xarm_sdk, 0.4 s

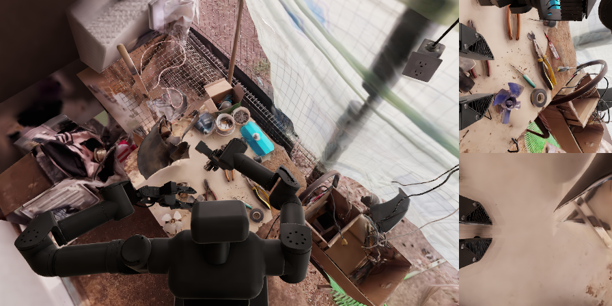R 478 83 15, 20 36 -91, 86 -51 -1, 19. L 249 120 190, 12 -76 -64, -99 -15 -1, 47. Camera -43 -29 1354, 40 0 -91, 3 -100 1
right.set_servo_cartesian([477.6, 82.8, 14.9, -179.2, -24.1, 58.8])
right.set_gripper_position(147)
left.set_servo_cartesian([248.7, 120.1, 189.5, -179.5, -50.1, -81.7])
left.set_gripper_position(371)

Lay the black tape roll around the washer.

right.set_servo_cartesian([482.7, 78.8, 15.7, -180.0, -23.9, 59.1])
right.set_gripper_position(186)
left.set_servo_cartesian([248.6, 119.8, 189.8, -179.6, -50.0, -81.5])
left.set_gripper_position(361)
